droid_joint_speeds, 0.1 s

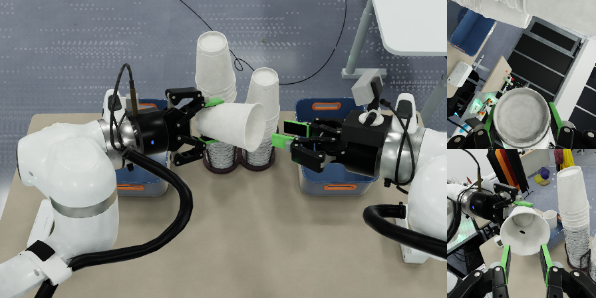R joints 54 -41 -19 -141 63 158 -59, 428 -102 452, 44 86 -26, 79 -51 -33, 44. L joints -45 -20 11 -129 -93 152 -10, 491 13 413, 41 -88 -26, 51 -1 86, 68. Camera 0 -4 1058, 55 1 -83, 0 -100 -2

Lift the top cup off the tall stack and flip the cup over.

[0.00, 0.00, 0.00, 0.00, 0.00, 0.00, 0.00, 0.51, 0.00, -0.02, 0.00, 0.00, 0.01, 0.00, -0.02, 0.23]
